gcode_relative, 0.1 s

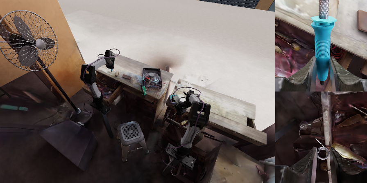R 310 -259 51, -7 48 -88, 100 -2 -9, 18. L 368 537 182, 63 36 -69, 44 -90 -6, 18. Camera -389 -285 982, 57 37 -74, 54 -84 0

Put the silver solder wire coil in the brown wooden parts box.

T1 G91 G1 X0.4 Y-1.9 Z-3.7 A-0.1 B-0.2 C0.3 S0.0
T2 G91 G1 X4.2 Y6.5 Z-1.4 A-0.1 B0.2 C0.8 S0.0
